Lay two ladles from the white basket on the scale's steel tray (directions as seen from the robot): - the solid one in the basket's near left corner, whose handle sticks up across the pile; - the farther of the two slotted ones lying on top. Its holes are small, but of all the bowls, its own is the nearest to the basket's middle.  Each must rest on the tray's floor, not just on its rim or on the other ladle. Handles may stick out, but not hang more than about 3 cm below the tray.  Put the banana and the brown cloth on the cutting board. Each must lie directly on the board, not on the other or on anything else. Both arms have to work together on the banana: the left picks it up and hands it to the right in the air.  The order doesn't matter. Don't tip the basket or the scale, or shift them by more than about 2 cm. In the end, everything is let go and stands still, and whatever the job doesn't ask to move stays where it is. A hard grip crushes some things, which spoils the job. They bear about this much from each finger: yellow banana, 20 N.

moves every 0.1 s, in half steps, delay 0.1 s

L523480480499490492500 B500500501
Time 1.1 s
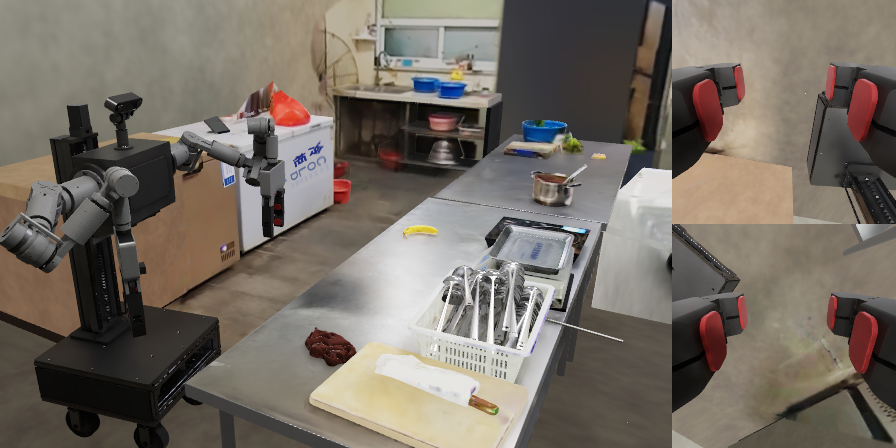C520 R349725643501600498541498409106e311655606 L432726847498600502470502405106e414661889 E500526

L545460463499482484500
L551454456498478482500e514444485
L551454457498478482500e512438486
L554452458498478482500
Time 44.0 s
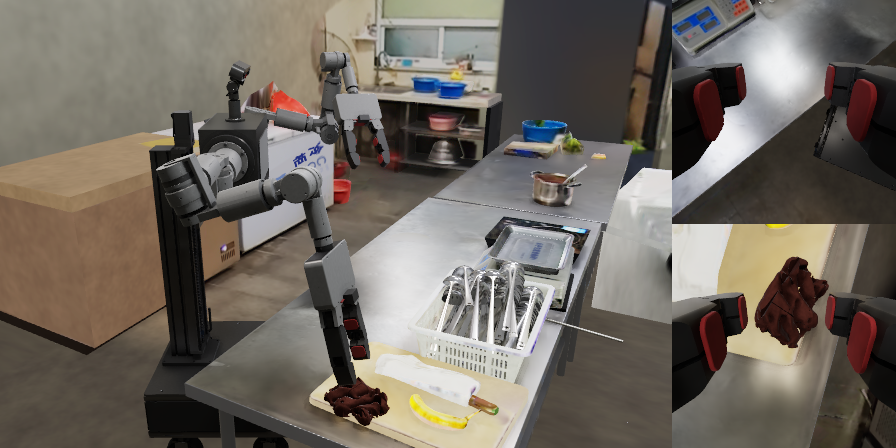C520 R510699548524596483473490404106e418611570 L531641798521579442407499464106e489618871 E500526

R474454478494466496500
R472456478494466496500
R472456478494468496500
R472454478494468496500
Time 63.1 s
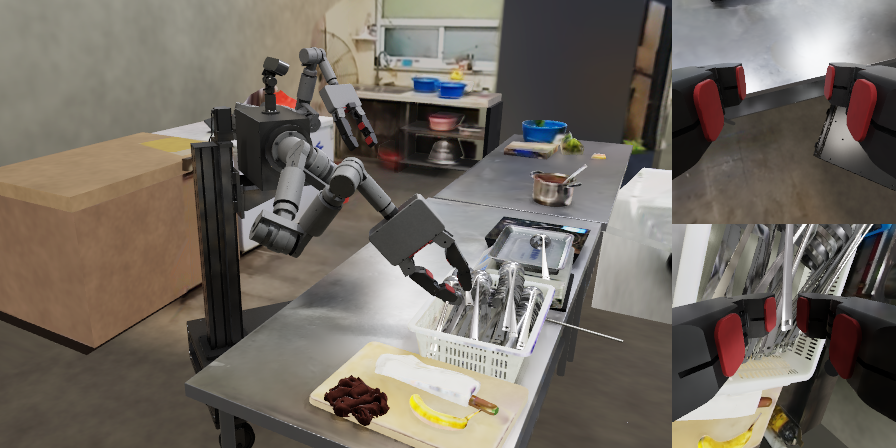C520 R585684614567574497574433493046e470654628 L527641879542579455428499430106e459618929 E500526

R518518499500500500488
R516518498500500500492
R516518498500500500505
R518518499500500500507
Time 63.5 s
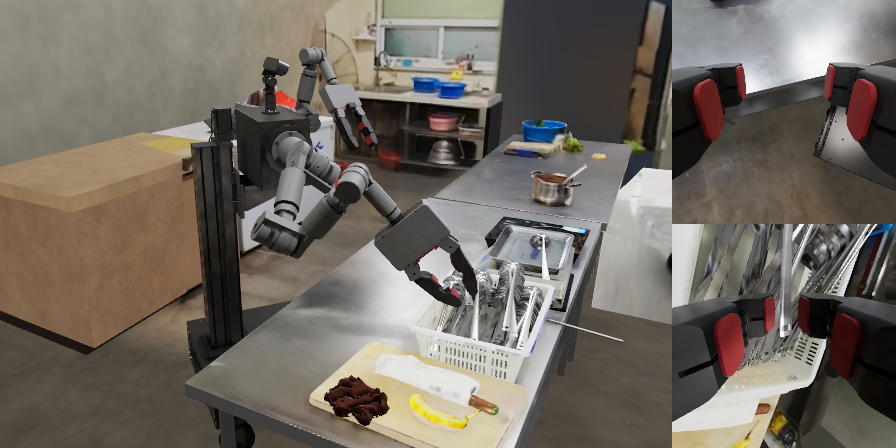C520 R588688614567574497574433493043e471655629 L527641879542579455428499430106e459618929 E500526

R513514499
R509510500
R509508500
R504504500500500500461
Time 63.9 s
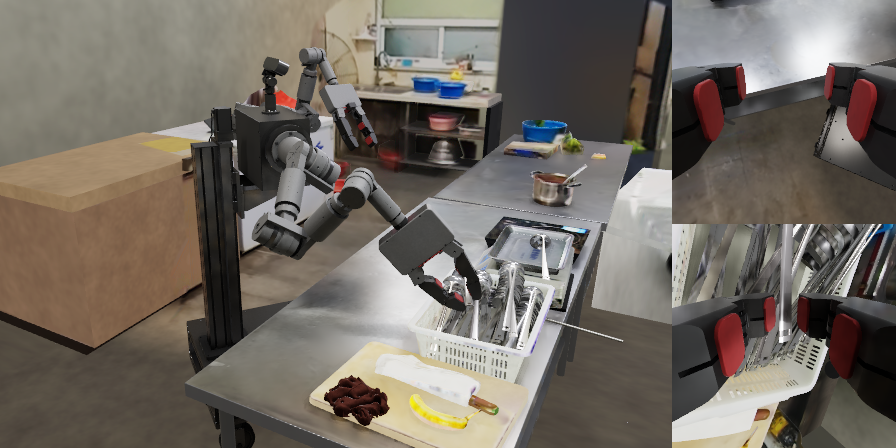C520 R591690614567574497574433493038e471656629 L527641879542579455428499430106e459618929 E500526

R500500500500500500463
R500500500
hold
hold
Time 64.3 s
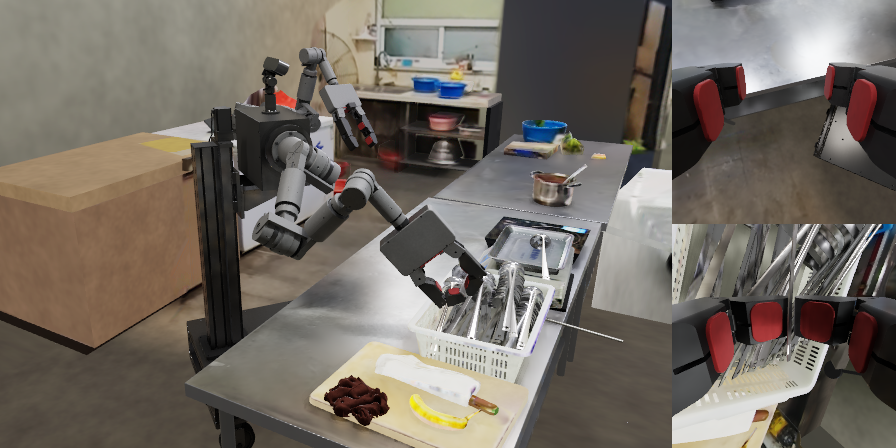C520 R592691614567574497574433493001e471656629 L527641879542579455428499430106e459618929 E500526

hold
hold
R500484500
R500470500
R500450500
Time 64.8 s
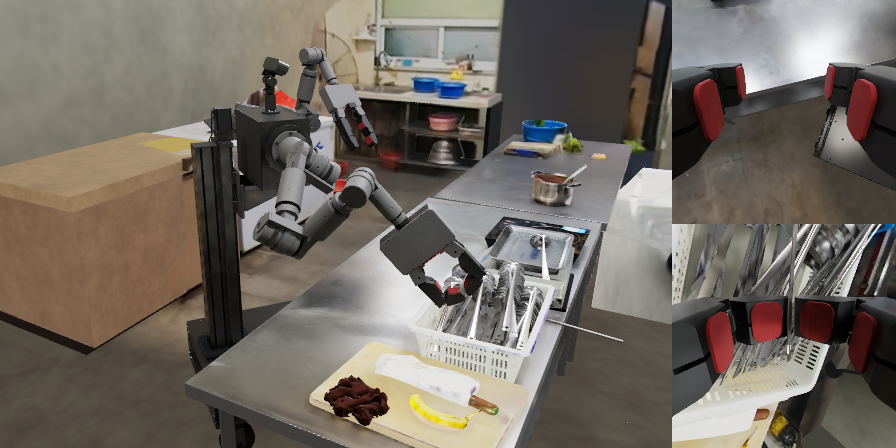C520 R591689614567575497574433493001e473655629 L527641879542579455428499430106e459618929 E500526

R500434500
R502420501
R502410501
R500412500
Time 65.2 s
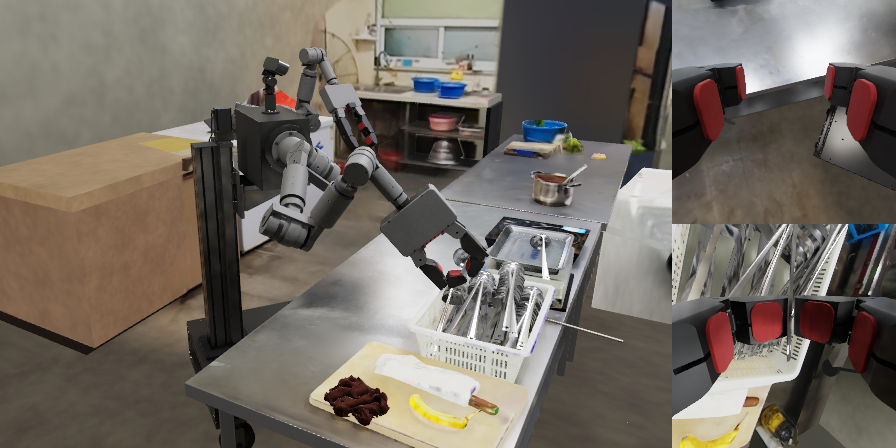C520 R592674614567574497574433493001e478647624 L527641879542579455428499430106e459618929 E500526

R500416500
R501454503
R501488503
hold
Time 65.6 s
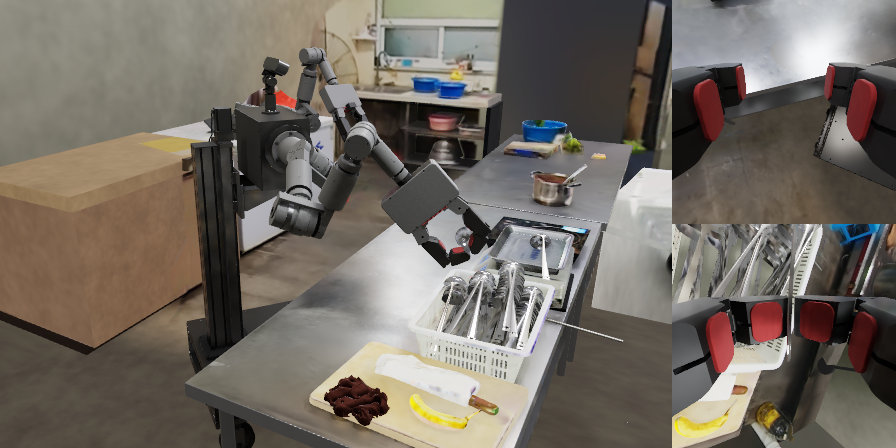C520 R592660614567574497574433494001e485638620 L527641879542579455428499430106e459618929 E500526

hold
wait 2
R503496499e503494499
R513484499499504502500e511478494
R528468501499508502500e526456492
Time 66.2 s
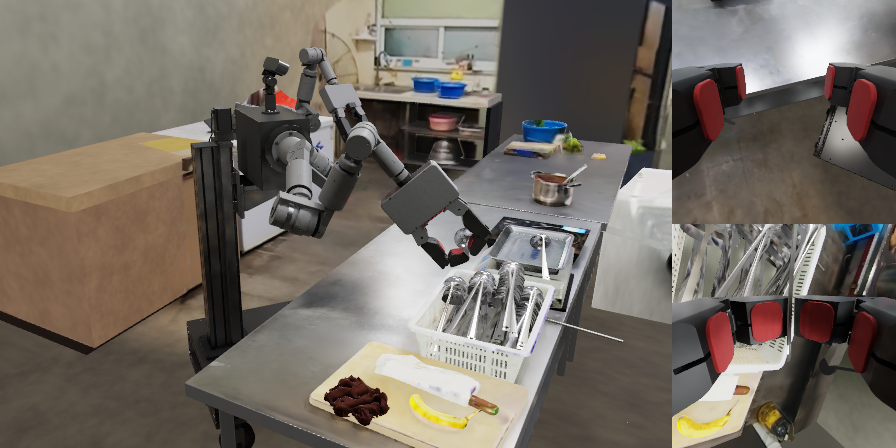C520 R592661614566575496575434493001e486636620 L527641879542579455428499430106e459618929 E500526

R545456507497512501500e539442491
R559450520498514504500e553428495
R574450540498512504500e569418502
R586458563501512503500e581420514
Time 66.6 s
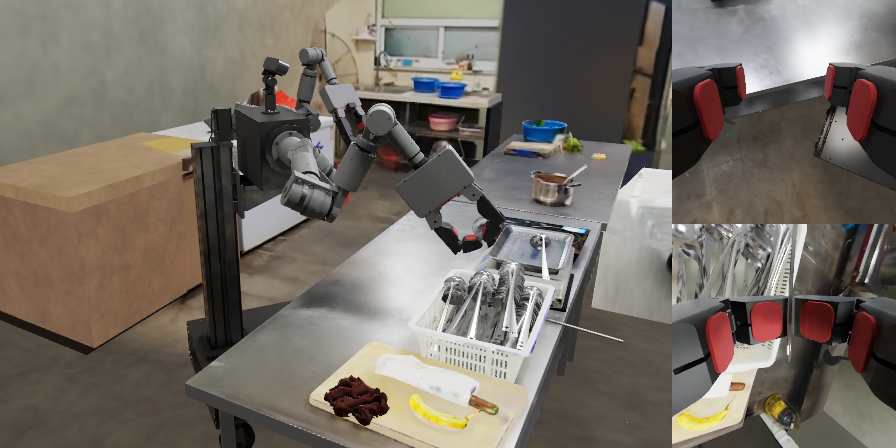C520 R603651617564576490575435486001e496623619 L527641879542579455428499430106e459618929 E500526

R592470587503512503500e593424526
R596488613505510504500e604432542
R595510636508508506500e607446554
R584534651509508509500e609464566
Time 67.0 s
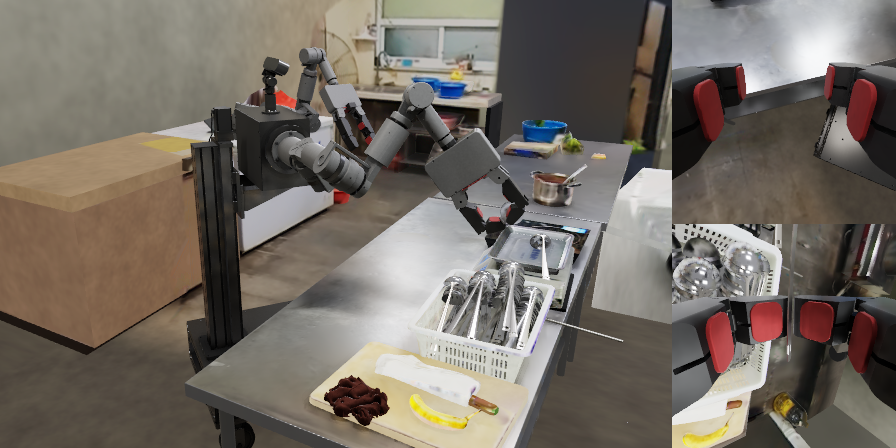C520 R622647637561578487575438477001e515609626 L527641879542579455428499430106e460618929 E500526

R567564664510508511500e604484575
R549580664512506512500e592500578
R533584657515506511500e578512574
R518584642512506512500e565520571
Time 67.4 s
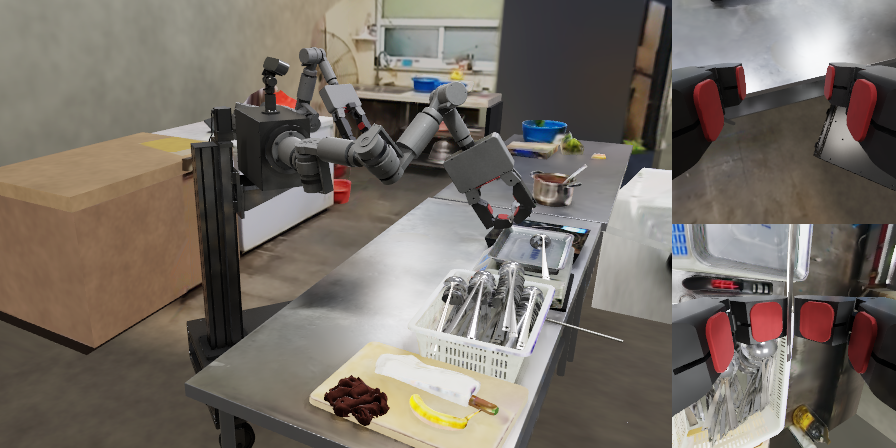C520 R636660672554584491578446467001e536605641 L527641879542579455428499430106e459618929 E500526

R506576619510504511500e551520562
R498560587509504509500e535520544
R496536549505502504500e519512526
R498512519e508504510
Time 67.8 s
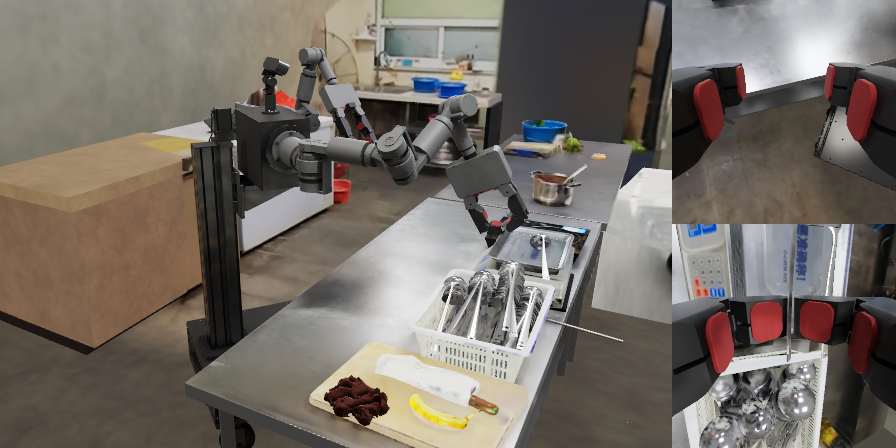C520 R637674694548588496580455461001e546609652 L527641879542579456429499430106e459618929 E500526

hold
hold
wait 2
R500512500
R500524500
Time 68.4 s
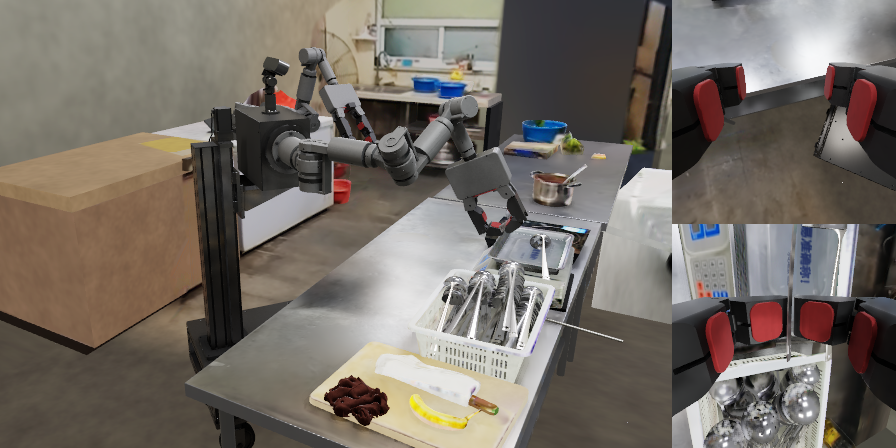C520 R637675696548588496580455460001e547610653 L527641879542579456429499430106e459618929 E500526

R501526498
R501526498
R500528500
R499528502
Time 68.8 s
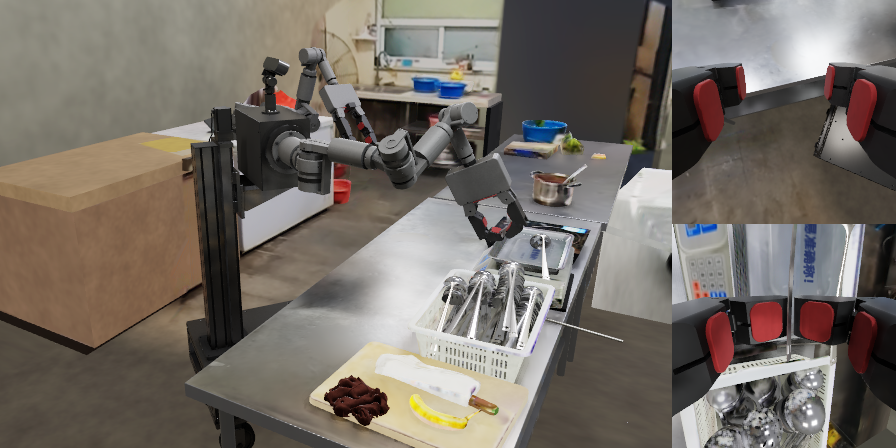C520 R638680695548588496579454460001e546612652 L527641879542579456429499430106e459618929 E500526

R500524500
R500522500
R500522500
R498512499500500500529
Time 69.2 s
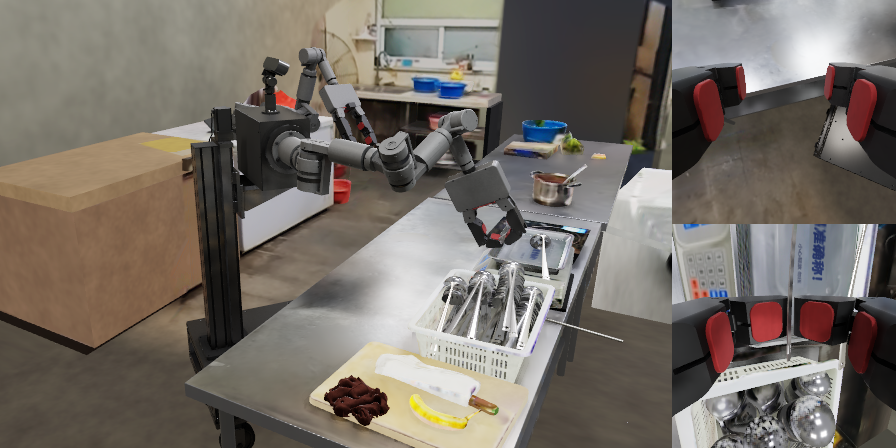C520 R638686695548588496580454460001e545614651 L527641879542579456429499430106e459618929 E500526

R498500499500502500529
R497492501500500500540
R494488499499500502510
R488474501499500502507
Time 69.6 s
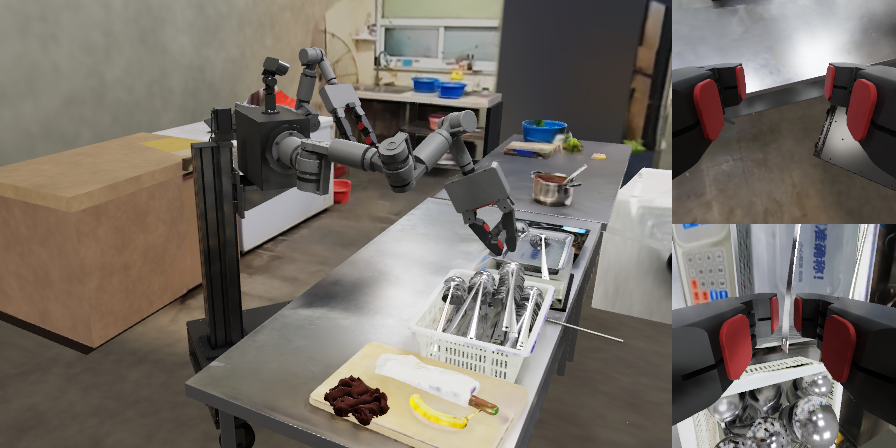C520 R637686695548588495579454460040e545614650 L527641879542579456429499430106e459618929 E500526

R484460502500500500509
R478442501500500500524
R472430503500500500524
R470422504500500500540
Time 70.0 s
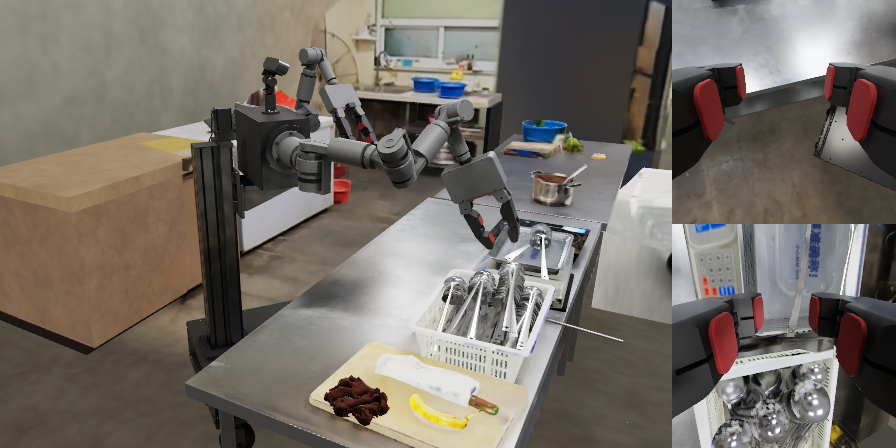C520 R633676695547588495579455459068e546610652 L527641879542579456429499430106e459618929 E500526

R468420503500500500540
R481452503501498498510
R496488500
hold
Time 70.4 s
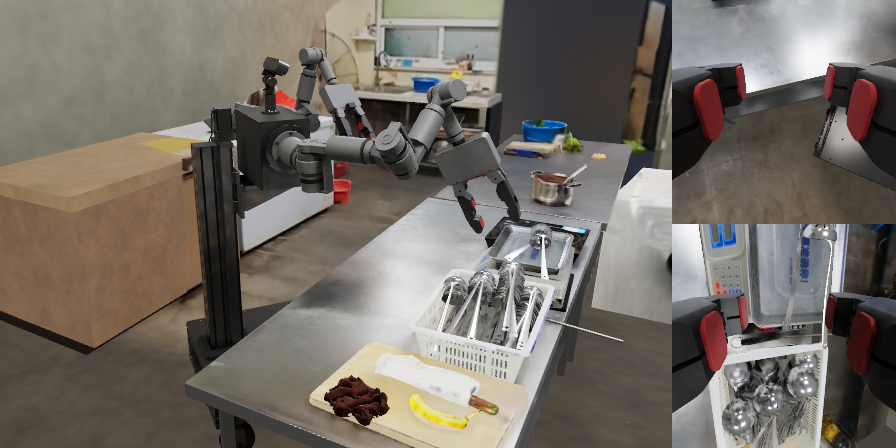C520 R628663696548587496579454459106e546605653 L527641879542579456429499430106e459618929 E500526

hold
hold
hold
hold
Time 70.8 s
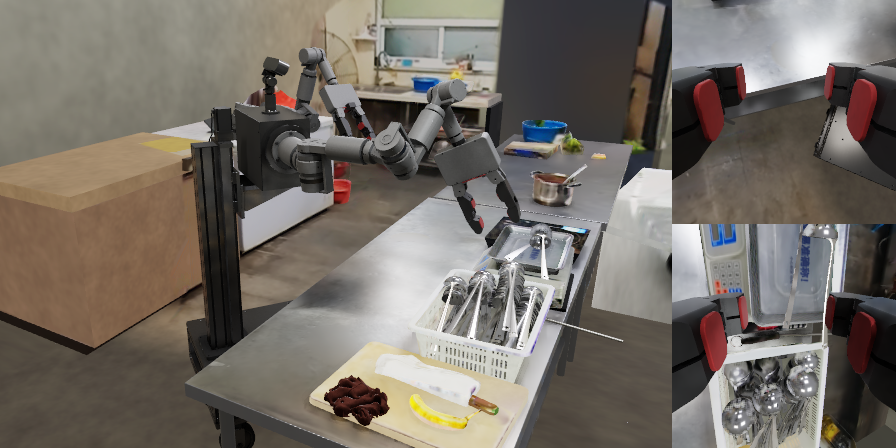C520 R628664696548587496579454460106e546605653 L527641879542579456429499430106e459618929 E500526

hold
hold
hold
hold
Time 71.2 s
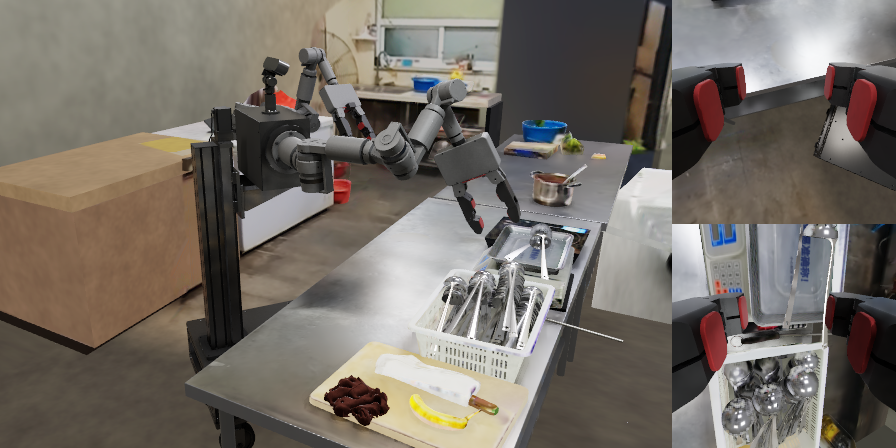C520 R628664696548587496579454460106e546605653 L527641879542579456429499430106e459618929 E500526

hold
hold
hold
hold
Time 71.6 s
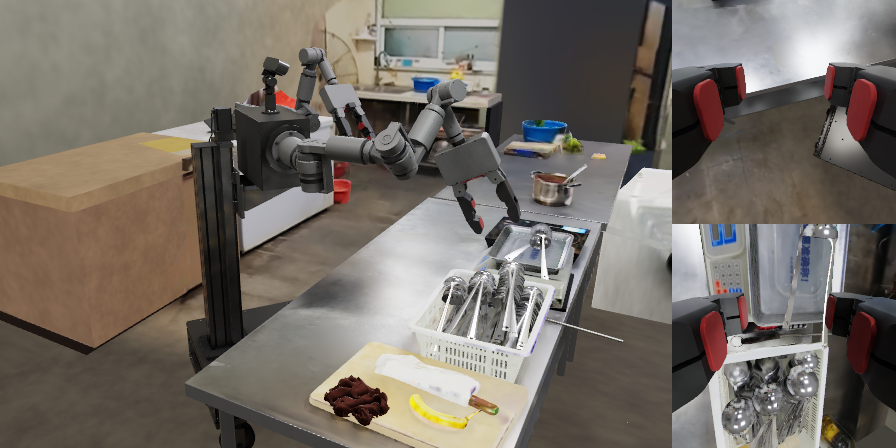C520 R628664696548587496579454460106e546605653 L527641879542579456429499430106e459618929 E500526

done
